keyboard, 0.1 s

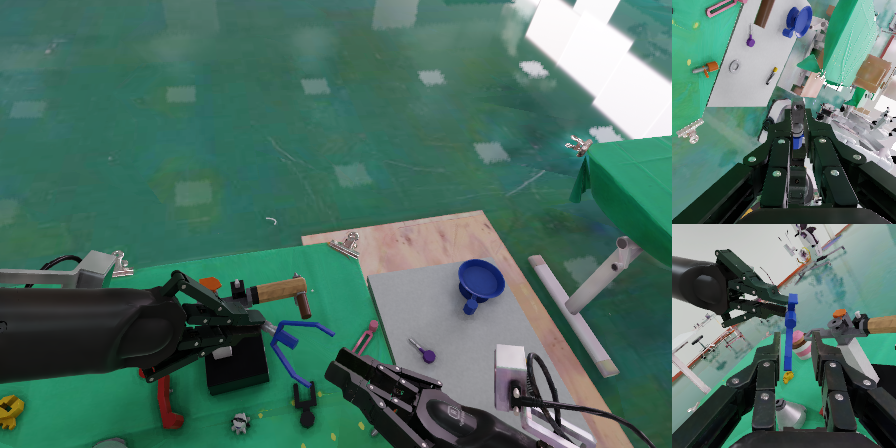R 40 438 177, -87 -3 50, 39 57 72, 25. L -64 429 220, 76 54 36, 33 -79 51, 10. Camera 763, 6 75 65, 100 -7 0

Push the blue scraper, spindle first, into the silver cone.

R> a2 w2 k1 x1 L> f1 s1 x10
